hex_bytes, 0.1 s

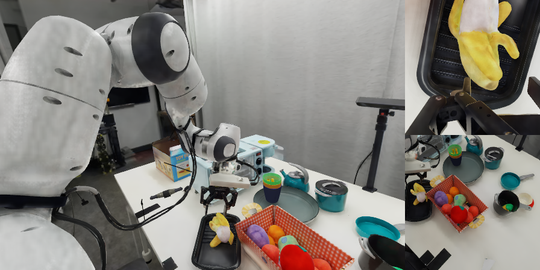R -3 507 648, -25 95 -16, -96 -27 -9, 70. Camera 570, -3 28 96, 99 10 0

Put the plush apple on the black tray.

87E8176CC8067D7867009
